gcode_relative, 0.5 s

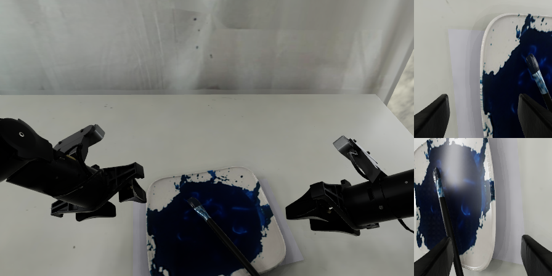R 267 -185 77, 23 67 -71, 10 -74 -67, 60. L 296 124 83, 32 -39 -87, 12 -89 44, 59. Camera 1 -30 481, 76 2 -65, 0 -100 -2

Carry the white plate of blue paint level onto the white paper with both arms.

T1 G91 G1 X-1.1 Y-0.3 Z-0.9 A0.0 B0.0 C0.0 S60.0
T2 G91 G1 X-0.9 Y0.2 Z-0.7 A0.4 B-0.2 C-0.1 S59.9
